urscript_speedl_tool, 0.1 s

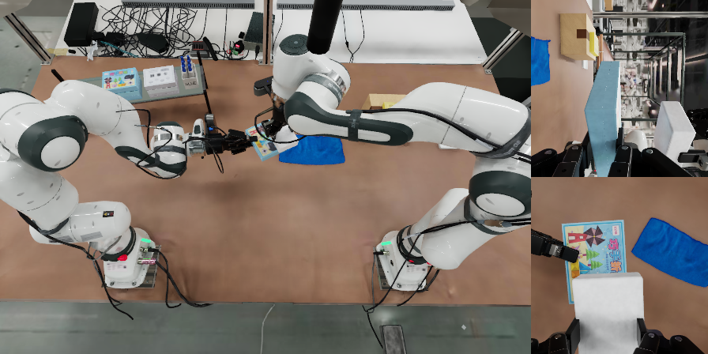R 70 787 500, -1 100 1, 90 0 43, 59. L -23 894 536, 100 0 8, -1 -100 2, 27. Camera 1159, 2 91 40, 100 -2 0

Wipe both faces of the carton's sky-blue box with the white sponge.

speedl(in_tool([-0.002, -0.026, -0.045, 0.04, 0.02, 0.35]), a=5) # right
rq_move(198) # right
speedl(in_tool([0.000, 0.000, 0.000, 0.00, 0.02, -1.75]), a=5) # left
rq_move(255) # left
